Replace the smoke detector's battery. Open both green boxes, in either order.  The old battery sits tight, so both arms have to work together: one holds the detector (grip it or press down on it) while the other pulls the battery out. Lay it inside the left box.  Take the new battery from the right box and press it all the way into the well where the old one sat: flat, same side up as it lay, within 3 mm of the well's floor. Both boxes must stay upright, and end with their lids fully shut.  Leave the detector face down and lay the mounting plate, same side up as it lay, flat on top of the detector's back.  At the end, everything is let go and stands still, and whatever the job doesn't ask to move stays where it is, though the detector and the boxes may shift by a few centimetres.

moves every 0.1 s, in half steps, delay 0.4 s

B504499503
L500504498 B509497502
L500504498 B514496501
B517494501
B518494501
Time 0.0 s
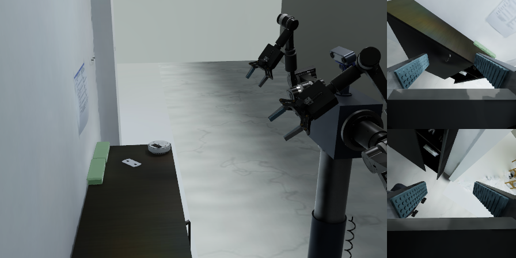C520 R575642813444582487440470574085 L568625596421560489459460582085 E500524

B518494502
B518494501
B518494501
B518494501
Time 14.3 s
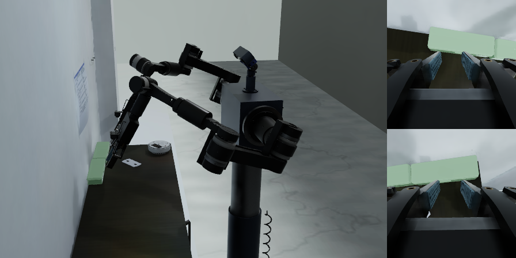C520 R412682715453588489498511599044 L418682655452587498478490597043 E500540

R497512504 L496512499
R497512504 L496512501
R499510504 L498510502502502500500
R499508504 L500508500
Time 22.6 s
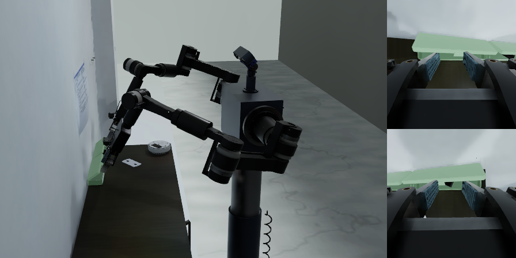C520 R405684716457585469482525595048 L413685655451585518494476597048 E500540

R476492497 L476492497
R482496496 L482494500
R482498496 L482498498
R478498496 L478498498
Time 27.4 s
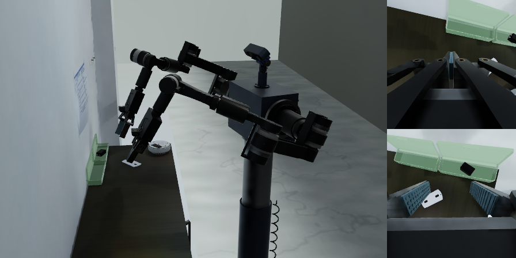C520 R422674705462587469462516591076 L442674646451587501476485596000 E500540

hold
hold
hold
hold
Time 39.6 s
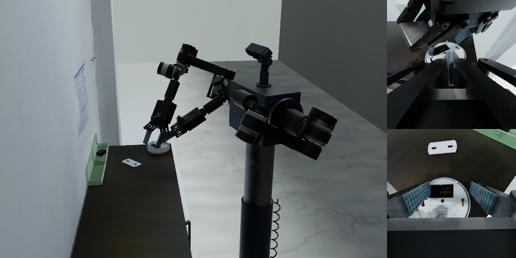C520 R453689716467581452428510568076 L466684725418553480476500597000 E500540

R499506502
hold
hold
hold
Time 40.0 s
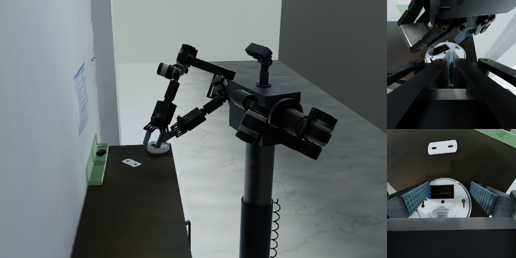C520 R453690716467581452428510568076 L466684725418553480476500597000 E500540

hold
L502504501
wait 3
R500500500498500499495
R500500500498500499495
R500500500500500500495
R500500500500500500493
R500500500500500500493
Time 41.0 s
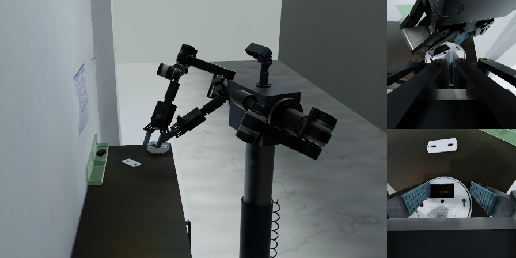C520 R453690716467581452428511568076 L466684725418553480476500597000 E500540

R500500500500500500493 L502504501
R500500500500500500495 L502504501
R499500502500500500495 L502502501
R497498501495500496507 L502502501
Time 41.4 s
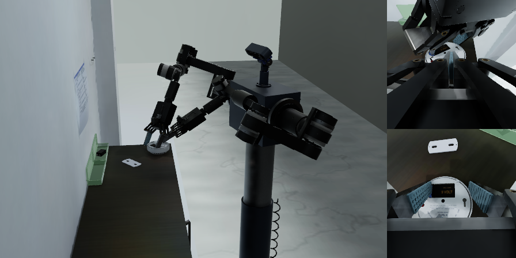C520 R454690716467581452428511568070 L466684725418553480476500597000 E500540

R498496499491500491500 L504504502
R500496500488500488500 L502504501
R499496502486500487500
R499494502486502487500 L504504502
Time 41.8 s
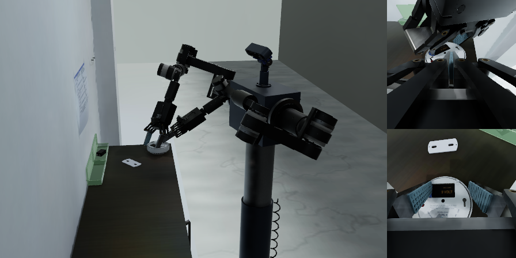C520 R454690716468581451427512568070 L466684725418553480476500597000 E500540

R497494501487502485500 L504504502
R498494499487500485500
R497494501487502485500
R499498502493502492500
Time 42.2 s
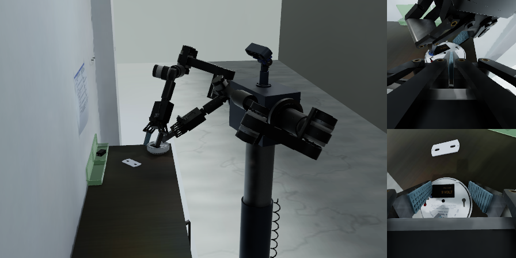C520 R454689716474579444428523566070 L466684725418553480476500597000 E500540

hold
R500500500500500500514
R501500498501500498508
R501496498499500497505
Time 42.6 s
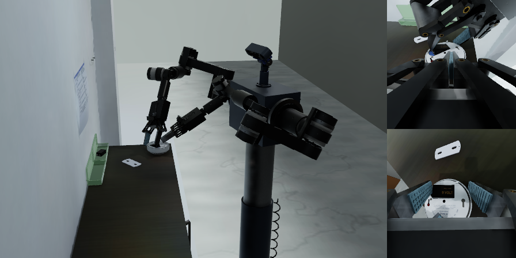C520 R453688716482576437431536563069 L466684725418553480476500597000 E500540

R500492500
R503476499
R501462498
R503474499502484505495
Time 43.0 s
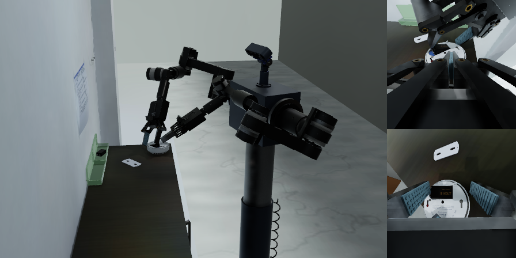C520 R453688717482576437432536564076 L466684725418553480476500597000 E500540

R505492498502468510495
R505498498503466508493
R507498499503464508493
R508496497503464508493
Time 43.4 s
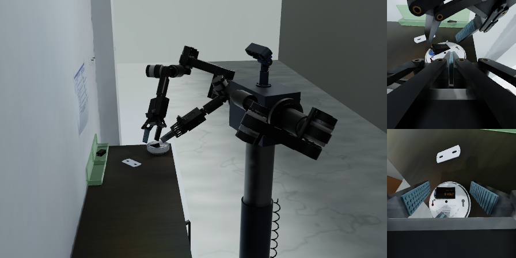C520 R453683717484576437428534560076 L466684725418553480476500597000 E500540

R506498496503466508493
R508498497503464508493
R508498497503464508493
R508498497503464508493
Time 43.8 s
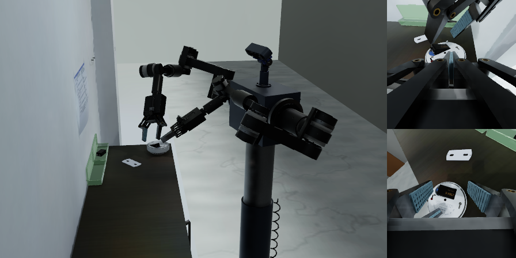C520 R454682716495576436411526538063 L466684725418553480476500597000 E500540

R508498497503464508493
R508498497503466508493
R508498497503464508493
R508498497503464508500
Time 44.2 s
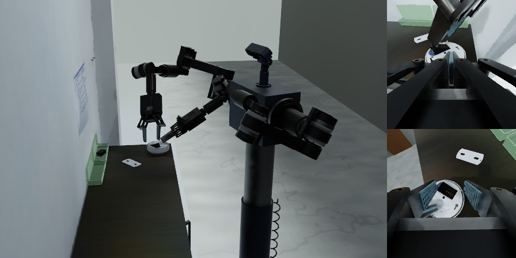C520 R455681716507578438402518511054 L466684725418553480476500597000 E500540

R509498495503466508500
R506498496503480503500
R506498496503482503500
R505498498503470508500
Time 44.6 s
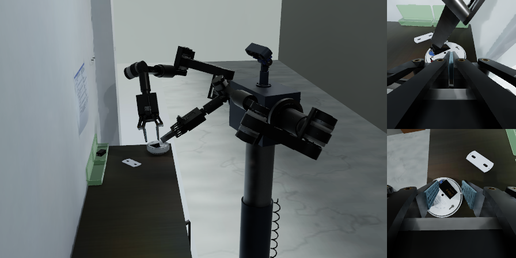C520 R456681716517580443401512488045 L466684725418553480476501597000 E500540

R505498498502478505500
R508498497502478505500
R505498498501470507500
R506498496502478505500
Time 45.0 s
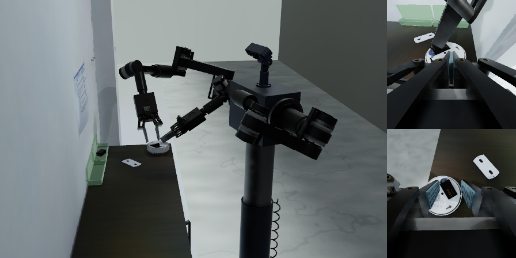C520 R457681716524583450406507466043 L466684725418553480476501597000 E500540

R505498498502480505500
R505496498503472508500
R505498498502478505500
R508498497503478503500
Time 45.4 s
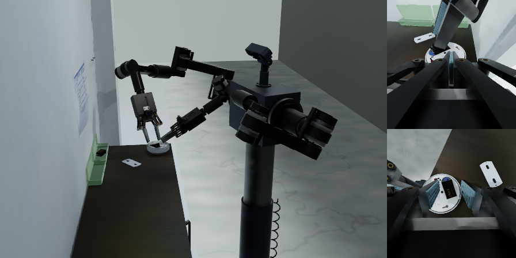C520 R458681716529585455413503450043 L466684725418553480476500597000 E500540

R507498499504470506500
R506498496502478505500
R506500496501492503500
hold
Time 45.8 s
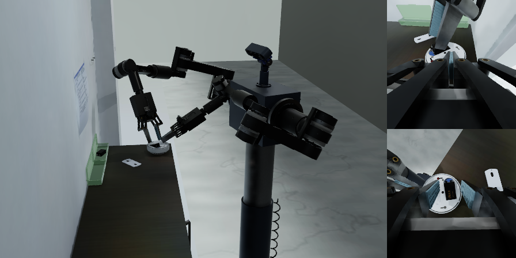C520 R458681716532586462423501437043 L466684725418553480476500597000 E500540

hold
hold
hold
hold
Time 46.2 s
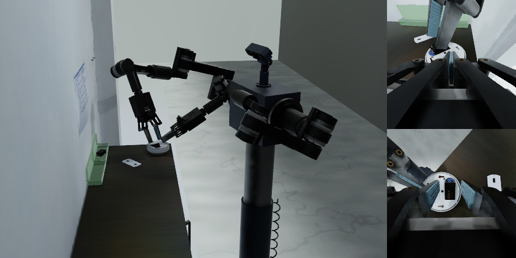C520 R459681715534588467431499427043 L466684725418553480476501597000 E500540

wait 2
R500508500
R497518501501502498500
R497524501
R500526500
R500516500500500500493
R500504500500500500493
R500500500500500500486
